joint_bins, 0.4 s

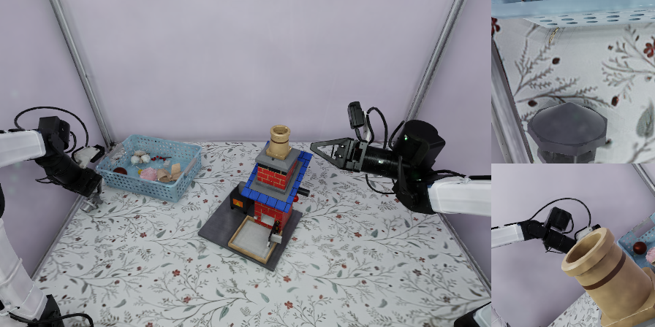R joints 21 85 45 47 -52 44, 321 -130 302, 29 96 7, 76 -18 -63, 0. L joints 13 103 73 -39 2 33, 402 488 100, 39 5 -92, -32 -93 -18, 76. Camera -184 17 678, 77 1 -64, 1 -100 -1

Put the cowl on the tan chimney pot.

128 128 128 128 127 128 0 130 125 120 131 128 128 210
